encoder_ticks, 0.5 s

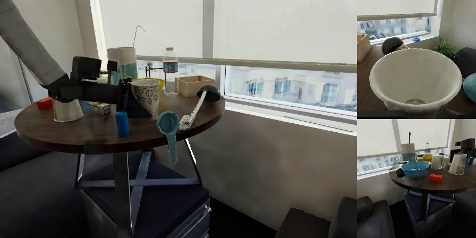R joints -7 126 61 51 35 7, 515 -160 21, 72 -67 -20, -67 -74 3, 74. Camera 68 -608 240, 75 55 -37, 58 -81 -3
1964,3487,2738,2634,2441,2123,74

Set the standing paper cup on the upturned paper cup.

1964,3487,2738,2633,2439,2126,66
